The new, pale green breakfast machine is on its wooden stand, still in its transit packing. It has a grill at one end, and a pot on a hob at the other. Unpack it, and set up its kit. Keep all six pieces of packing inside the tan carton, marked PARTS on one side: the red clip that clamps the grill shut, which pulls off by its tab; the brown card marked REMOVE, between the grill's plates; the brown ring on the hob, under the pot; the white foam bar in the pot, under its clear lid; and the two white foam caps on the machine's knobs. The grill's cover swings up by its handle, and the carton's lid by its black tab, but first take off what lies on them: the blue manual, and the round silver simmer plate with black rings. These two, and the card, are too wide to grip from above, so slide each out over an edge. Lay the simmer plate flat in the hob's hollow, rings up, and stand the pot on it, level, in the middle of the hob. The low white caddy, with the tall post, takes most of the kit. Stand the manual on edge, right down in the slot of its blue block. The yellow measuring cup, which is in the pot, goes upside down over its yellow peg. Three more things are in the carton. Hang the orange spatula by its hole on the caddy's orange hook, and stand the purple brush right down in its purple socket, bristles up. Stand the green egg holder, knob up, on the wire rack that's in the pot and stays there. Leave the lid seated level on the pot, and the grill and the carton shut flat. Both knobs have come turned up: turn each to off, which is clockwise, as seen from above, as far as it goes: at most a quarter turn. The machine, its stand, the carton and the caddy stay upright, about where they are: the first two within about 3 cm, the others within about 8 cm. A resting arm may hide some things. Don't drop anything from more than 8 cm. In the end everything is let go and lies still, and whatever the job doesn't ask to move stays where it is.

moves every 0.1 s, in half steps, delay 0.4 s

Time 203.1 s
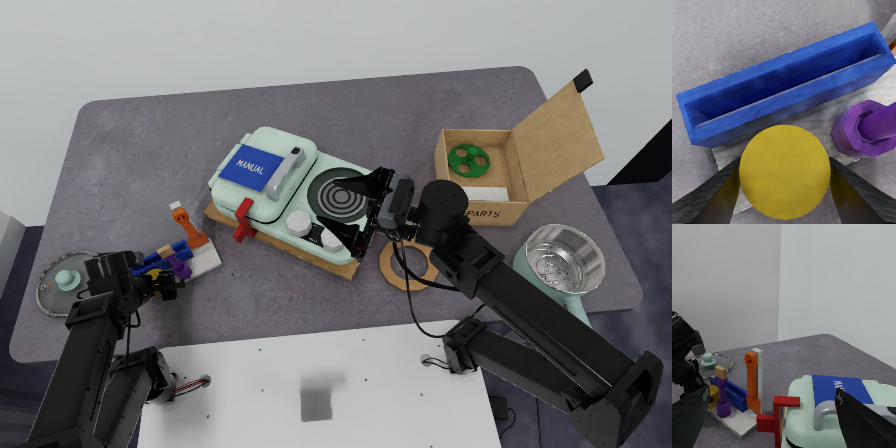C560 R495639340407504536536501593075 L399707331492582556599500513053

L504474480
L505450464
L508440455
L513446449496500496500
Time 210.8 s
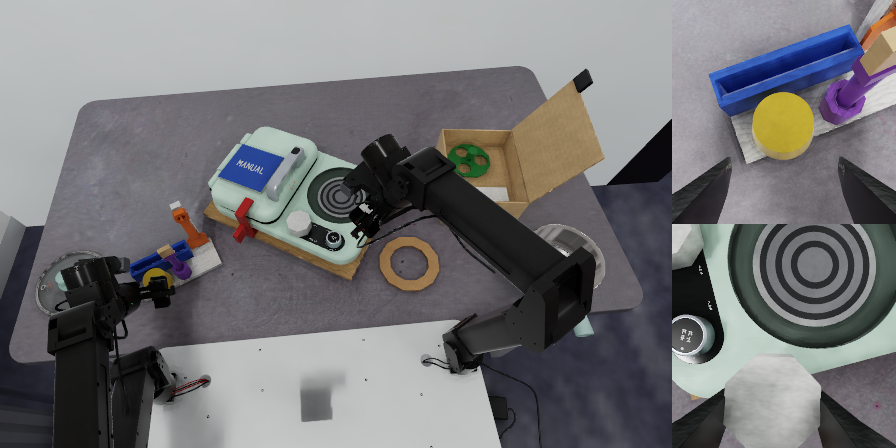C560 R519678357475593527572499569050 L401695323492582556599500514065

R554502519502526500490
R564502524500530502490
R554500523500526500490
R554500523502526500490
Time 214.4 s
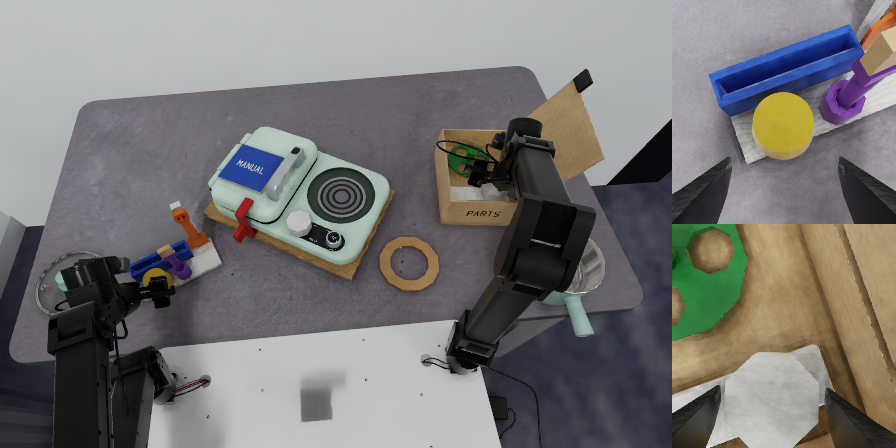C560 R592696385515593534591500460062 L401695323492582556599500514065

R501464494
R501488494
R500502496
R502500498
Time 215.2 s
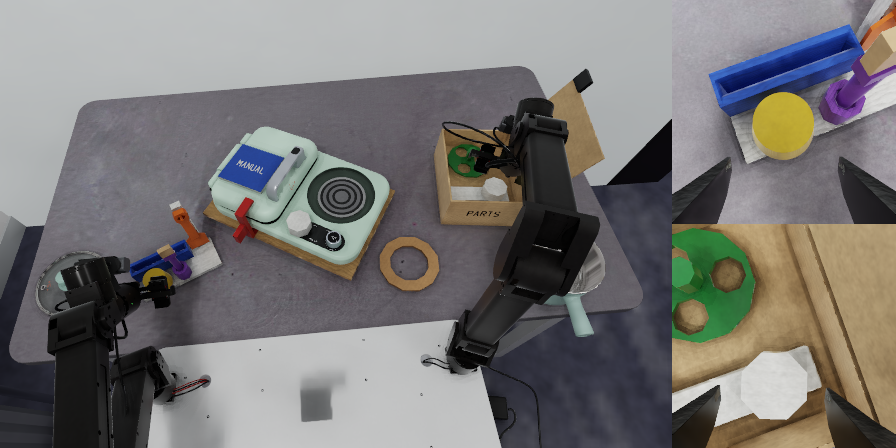C560 R592684385516593535592500460062 L401695323492582556599500514065

R425498481496486500500
R453500485498492500500
R453498485498492500500
R441498484496490500500
R427496481496488500500
R453500485498494500500
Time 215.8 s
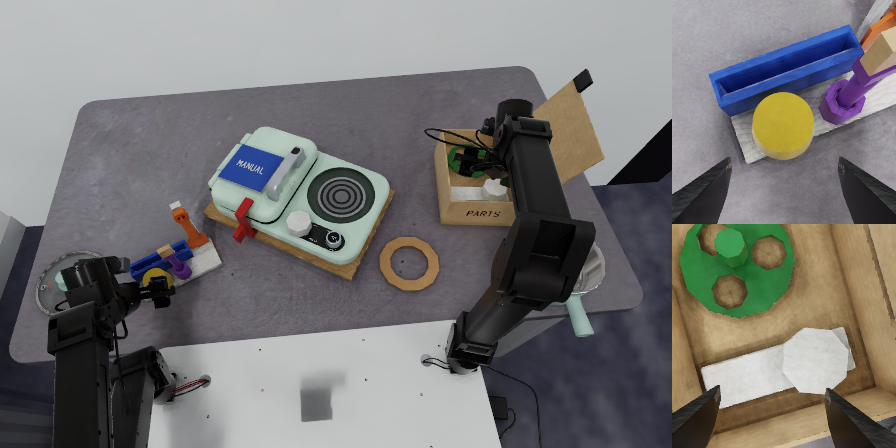C560 R581683383513593534594499467062 L401695323492582556599500514065

R453500483498494500500
R441498482496490500500
R427496481496488500500
R455498486498494500500
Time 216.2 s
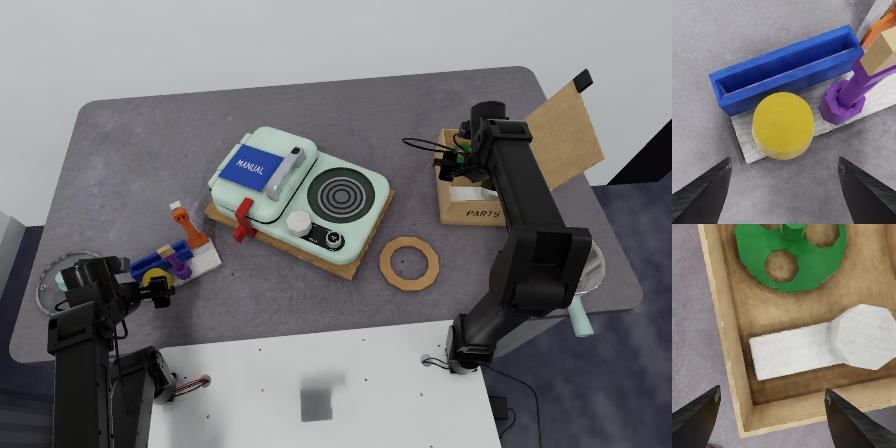C560 R570683380510594534597499474062 L401695323492582556599500514065

R455496488498494498500
R443498485498490498500
R427496481498488500500
R455496488498494500500
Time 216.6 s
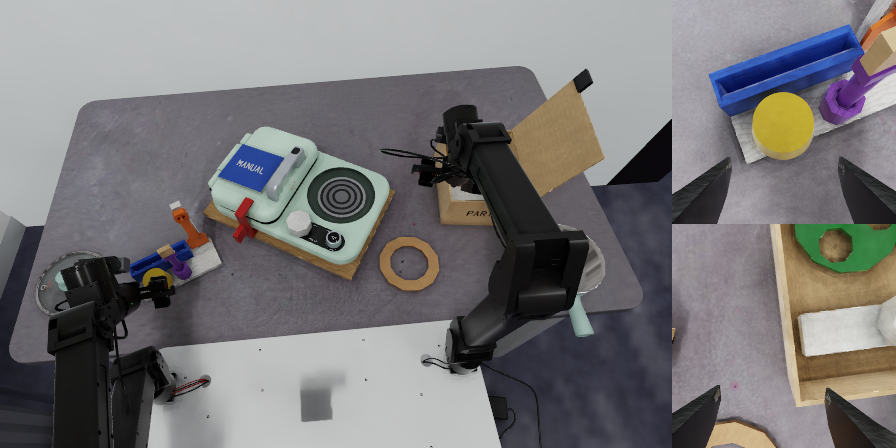C560 R558682377507594533598499482062 L401695323492582556599500514065

R455494488498494500500
R443494487498492498500
R427496481498488500500
R457498488498494498500
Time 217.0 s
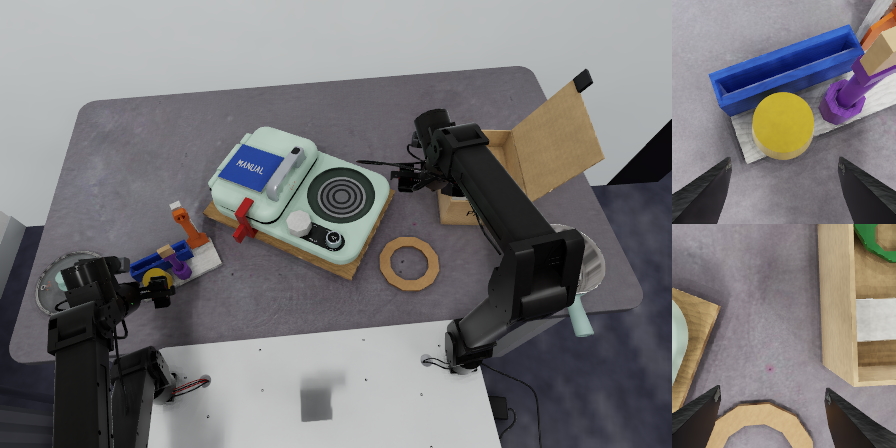C560 R546682374505595532599499489062 L401695323492582556599500514065

R457498488498494498500
R443498487498490498500
R429496483498488500500
R455498490498494500500
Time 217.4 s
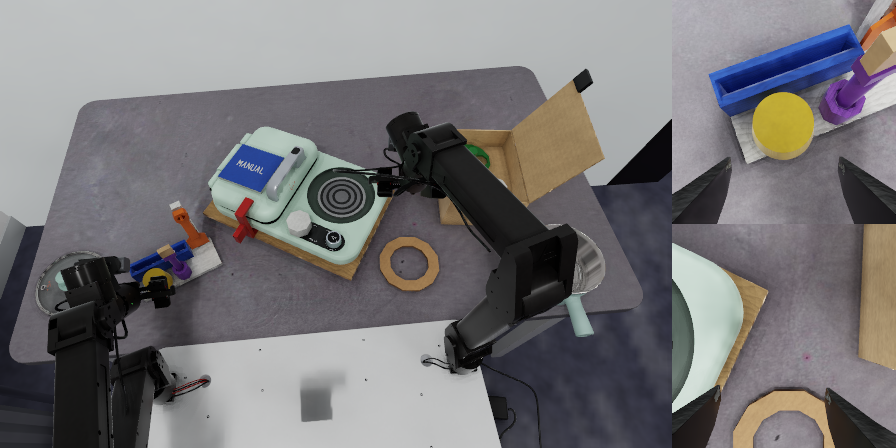C560 R535681371502595531600499496062 L401695323492582556599500514065

R457498490498494498500
R443496487498490498500
R429496481496488498500
R455498488498494498500
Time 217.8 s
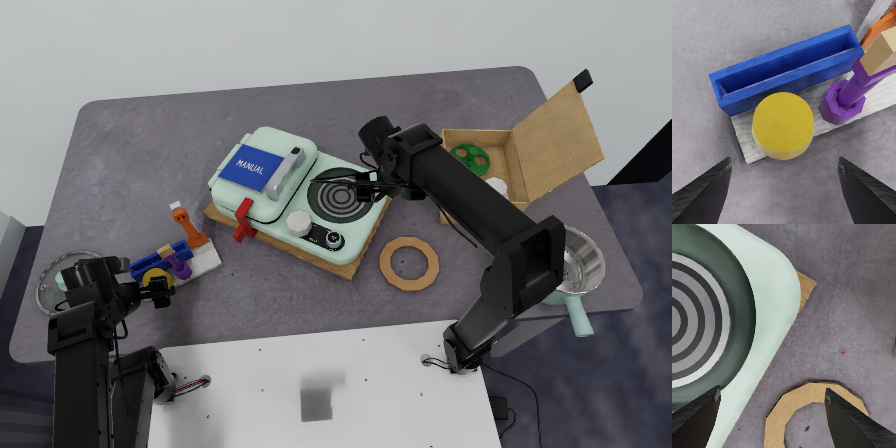C560 R523680369500595530600499504062 L401695323492582556599500514065

R457500488498494498500
R445496487498490498500
R429496483498486500500
R455500488498492498500
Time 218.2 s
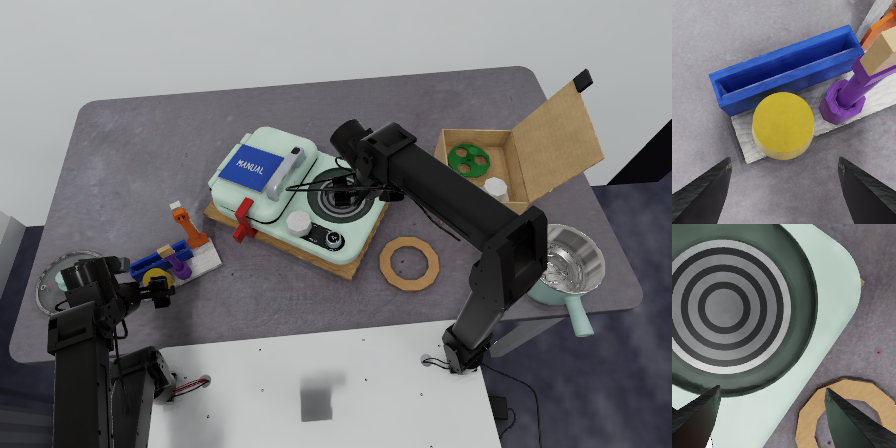C560 R512679366498596528599499511062 L401695323492582556599500514065

R455500488496492498500
R443498485496490498500
R433498482498488500500
R453500485498492500500
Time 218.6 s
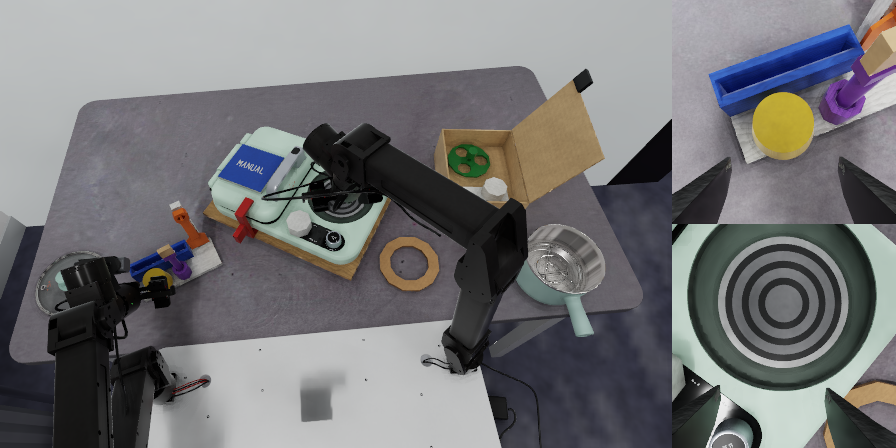C560 R501679363496596527598499519062 L401695323492582556599500514065

R463500490498494498500
R465500491496494498500
R467500489496494498500
R475502492
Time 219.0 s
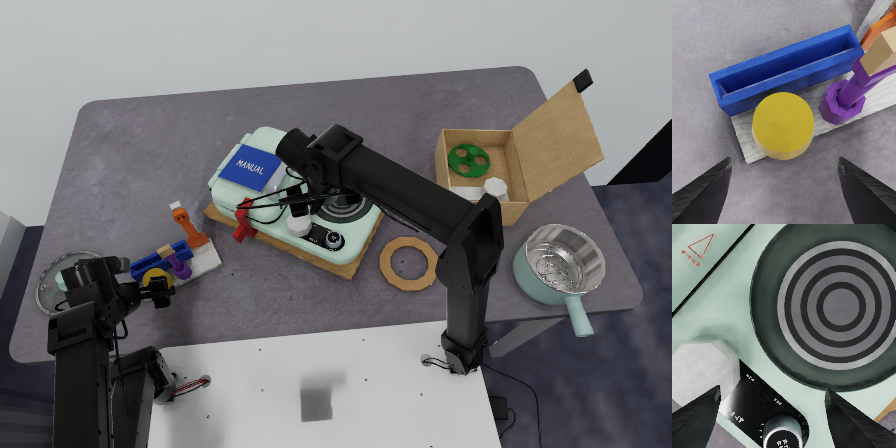C560 R489678361493596526596500526062 L401695323492582556599500514065

R479502492498498498500
R483504492498496498500
R486504495
R486502497
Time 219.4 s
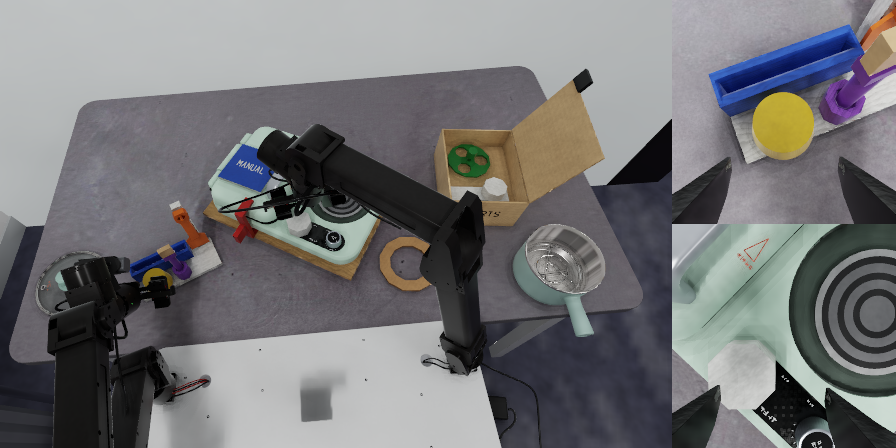C560 R483677359493597524596500529062 L401695323492582556599500514065

R486502495498498498500
R486504495498496498500
R492504495
R496504498
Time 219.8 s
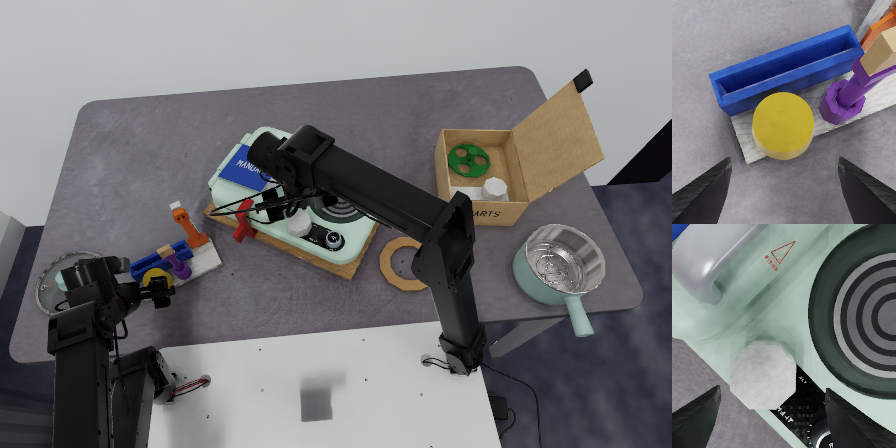C560 R479677358492597524595500531062 L401695323492582556599500514065

hold
R500504498
R500506498
R500504498
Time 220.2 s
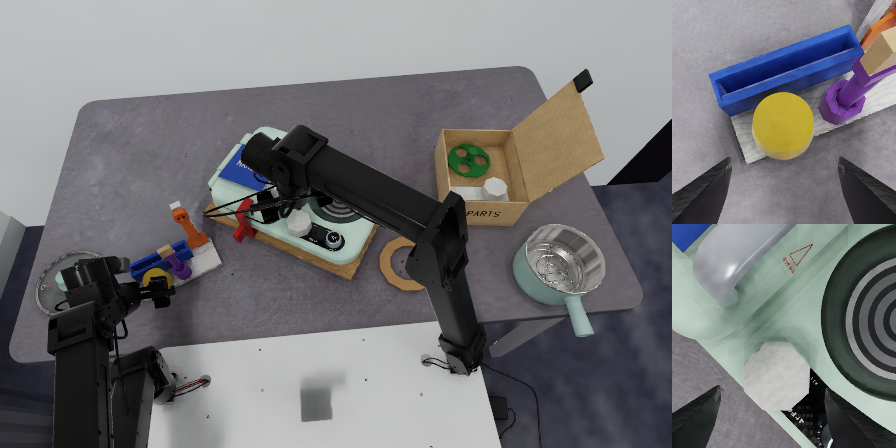C560 R478677358492597524595500532062 L401695323492582556599500514065

R500504498
R500504498
R500506500
R500506500
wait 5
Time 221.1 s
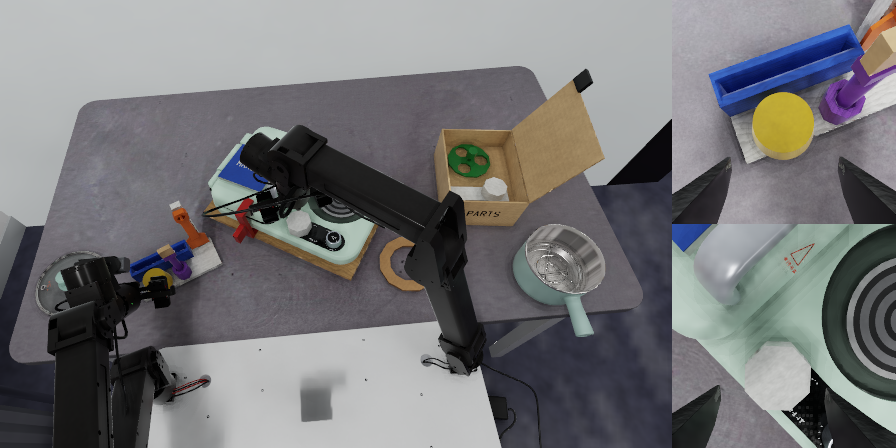C560 R478677358493597523595499533062 L401695323492582556599500514065

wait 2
R502530500500502500500
R504560500
R500554504
R493532507504502504500
R495524508503502506500
R497514506504502504475
R497502506504502504475
R498494504502502502487
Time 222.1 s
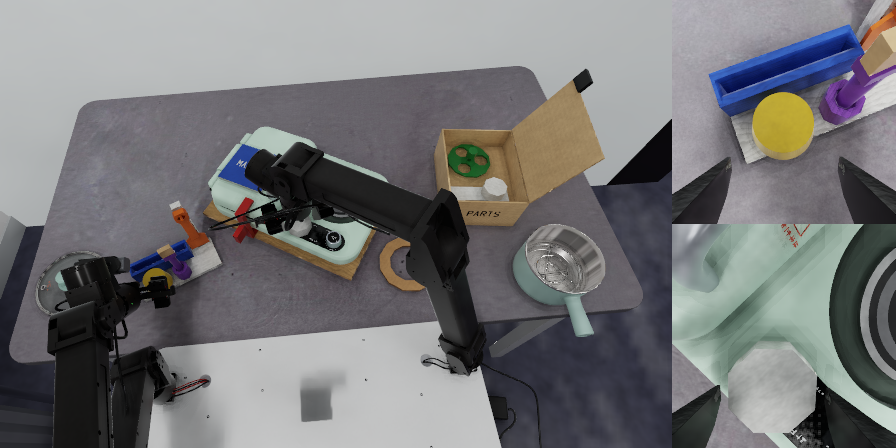C560 R478689357494597522595498532062 L401695323492582556599500514065

R500494502502502502489
R500494502502502502489
R500496502502502502489
R500476502
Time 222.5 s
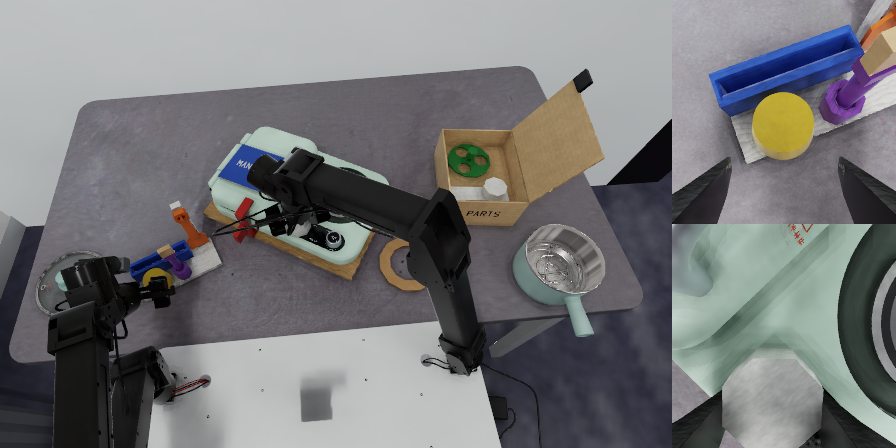C560 R478691358493597523595499532049 L401695323492582556599500514065

R500456502
R502434502
R502422500
R504452498
R506486497
R504502498
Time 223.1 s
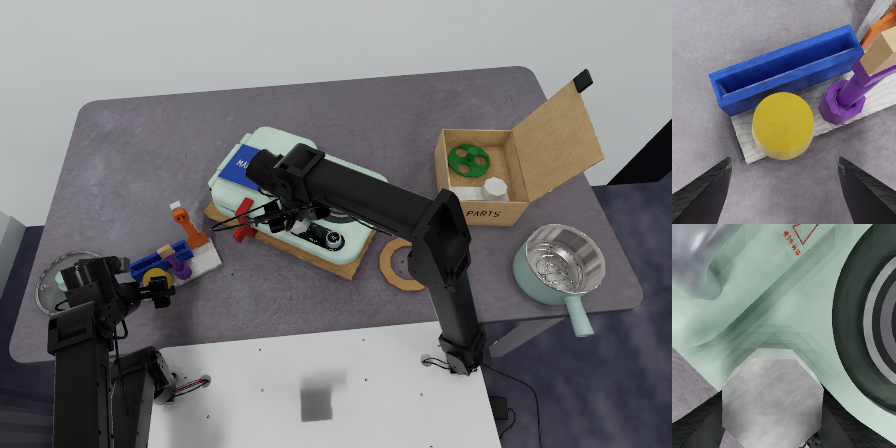C560 R478684358492597523595500532049 L401695323492582556599500514065

hold
hold
hold
R529500509
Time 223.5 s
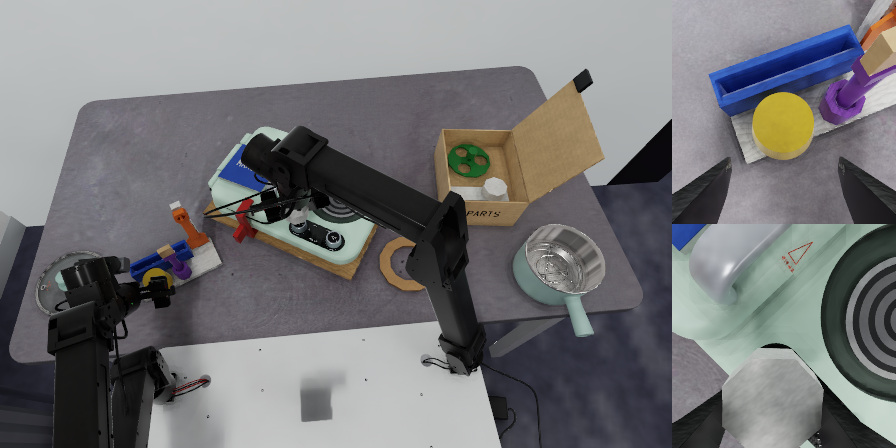C560 R478678358493597523595499532049 L401695323492582556599500514065

R559500516
R572498523502498500490
R568496523
R568500521500494502490
R568500521
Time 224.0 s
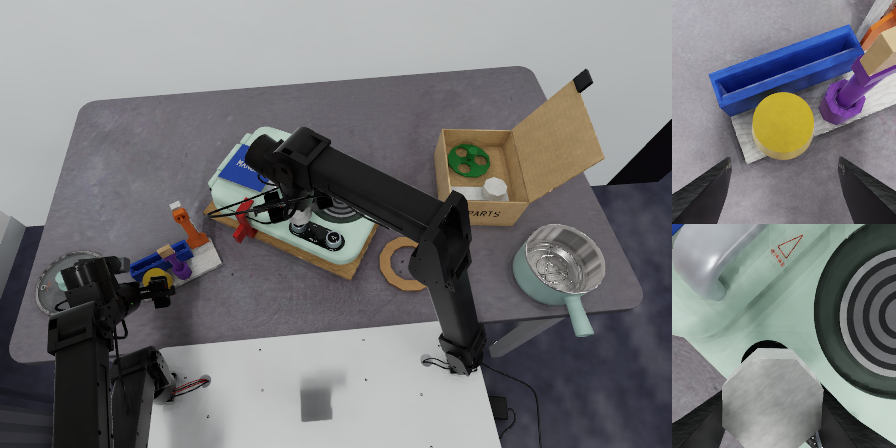C560 R486678360494597523595499530049 L401695323492582556599500514065

R568498521
R568498521502494502490
R566498520502494500490
R566500520502494500490
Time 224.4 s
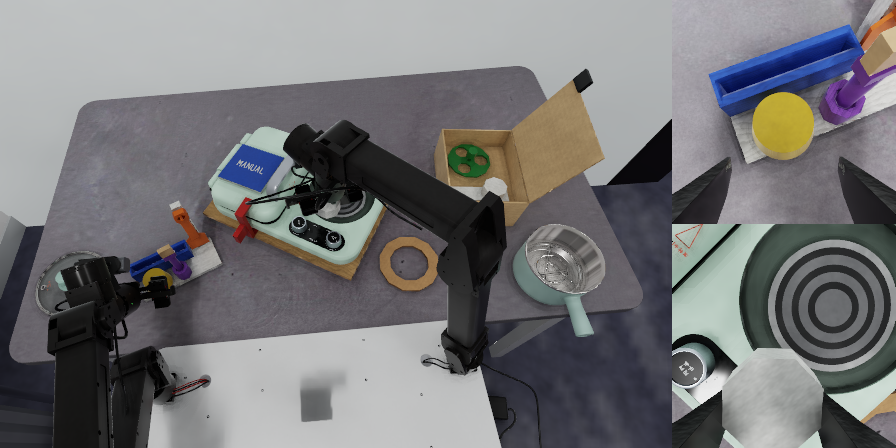C560 R498679363494597522595499531049 L401695323492582556599500514065

R568500521502494502490
R568500521502494502490
R568498521502494502490
R569498519502492502490
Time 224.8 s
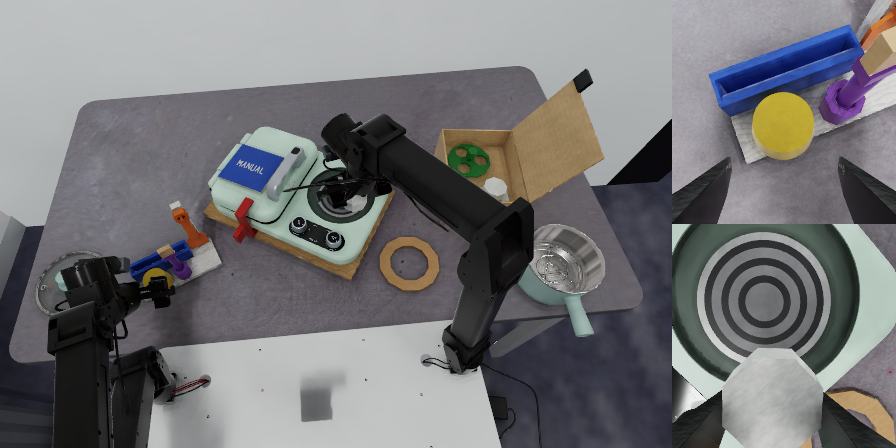C560 R512679367494597522595498532049 L401695323492582556599500514065

R567498518502494502490
R567498518502494502490
R566500520502494502490
R566498520504492502490
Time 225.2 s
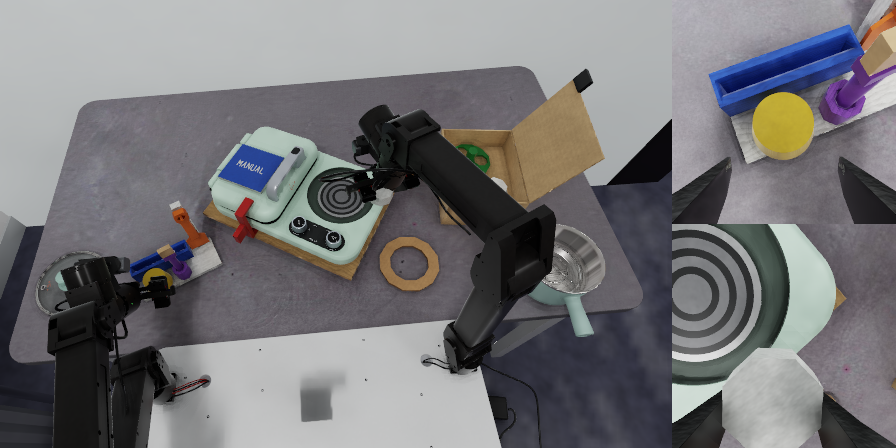C560 R527679371494597522594498533049 L401695323492582556599500514065

R567498518504492502490
R567498518502492502490
R566498520502494502490
R566498520502494502490
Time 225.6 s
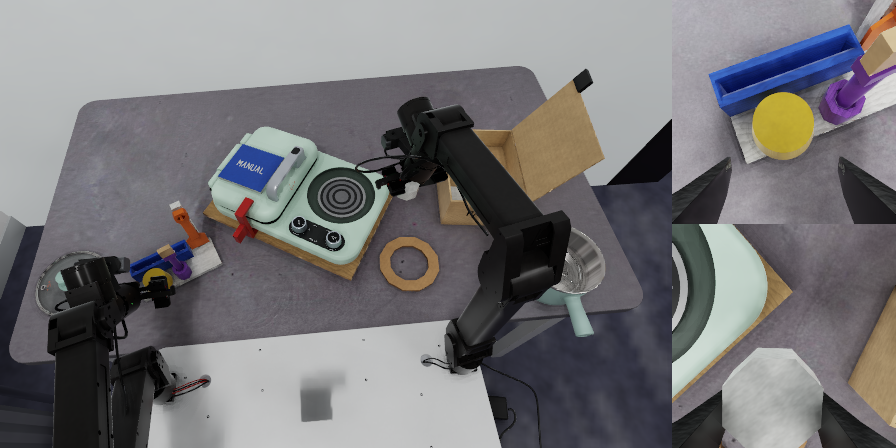C560 R541680375494597522594498534049 L401695323492582556599500514065

R567498518502492502490
R565500518502492502490
R565502518502492502490
R566502520502494502490
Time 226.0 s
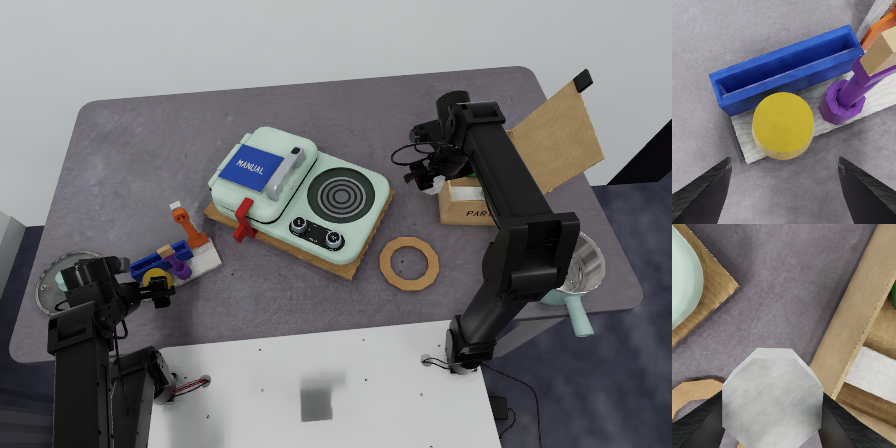C560 R555680379494597523594498535049 L401695323492582556599500514065

R564502520502494502490
R543528514502494502490
R523556508500494502490
R511564509502494504490
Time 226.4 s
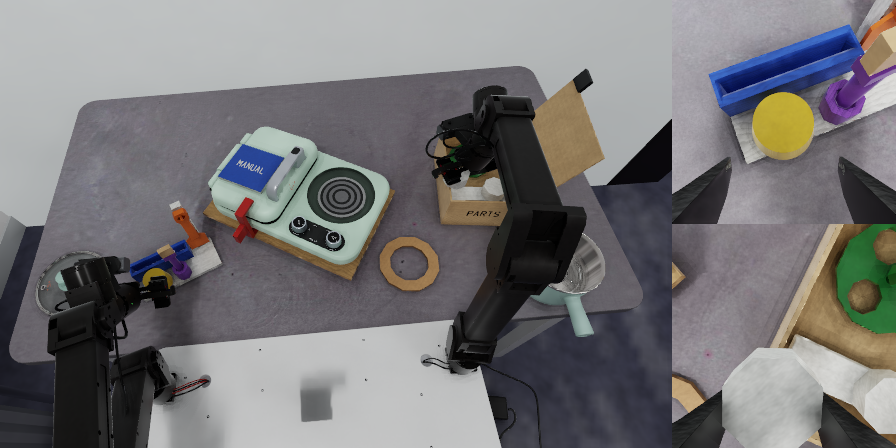C560 R569681383494597523593498536049 L401695323492582556599500514065

R505556511504496504490
R499548510506498503490
R495530508
R495514506
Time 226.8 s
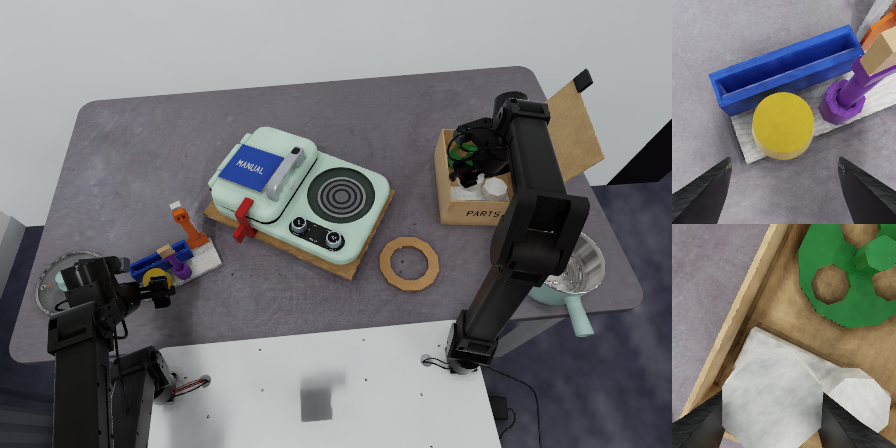C560 R576691384493598521593498538049 L401695323492582556599500514065

R495502506504498502514
R496498504502498502514
R496498504502498504510
R496498502
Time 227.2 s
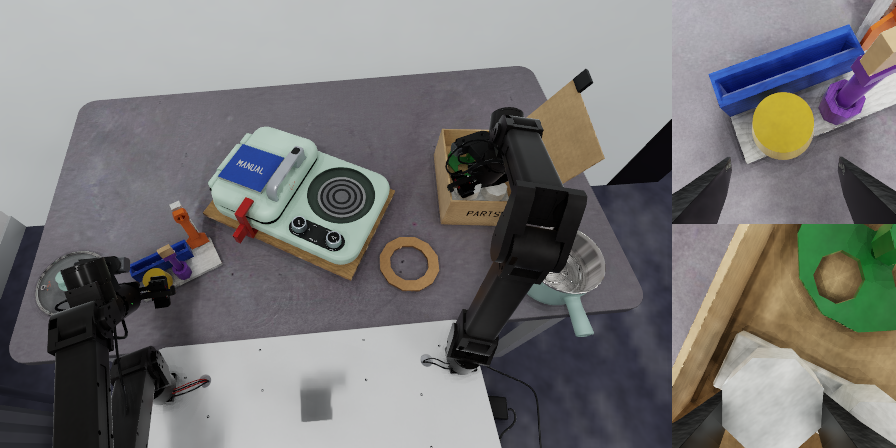C560 R577696384493597522592498538049 L401695323492582556599500514065

R494474501
R494448501
R494434499
R494434495
